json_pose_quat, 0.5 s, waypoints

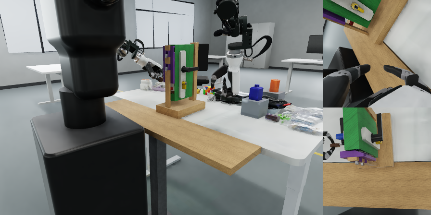R 405 -235 167, -18 77 -61, 57 -42 -70, 22, tips -3 115 203, -4 158 209, -13 120 143, -34 125 145, -52 130 146. L 406 141 156, 6 -66 -75, 99 13 -3, 10, tips 11 120 204, 12 152 207, 20 120 144, 41 126 145, 59 131 145. Camera -231 -769 348, 55 78 -30, 81 -58 -1
{"right": {"position": [0.405, -0.235, 0.167], "rotation": [0.439, -0.841, -0.311, -0.055], "gripper": 0.022, "thumb": [-0.003, 0.115, 0.203], "index": [-0.004, 0.158, 0.209], "middle": [-0.013, 0.120, 0.143], "ring": [-0.034, 0.125, 0.145], "little": [-0.052, 0.130, 0.146]}, "left": {"position": [0.406, 0.141, 0.156], "rotation": [0.255, 0.614, 0.706, -0.245], "gripper": 0.010, "thumb": [0.011, 0.120, 0.204], "index": [0.012, 0.152, 0.207], "middle": [0.020, 0.120, 0.144], "ring": [0.041, 0.126, 0.145], "little": [0.059, 0.131, 0.145]}}

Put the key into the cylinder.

{"right": {"gripper": 0.026, "index": [-0.004, 0.157, 0.209]}, "left": {"position": [0.409, 0.122, 0.157], "rotation": [0.255, 0.612, 0.705, -0.250], "gripper": 0.000}}
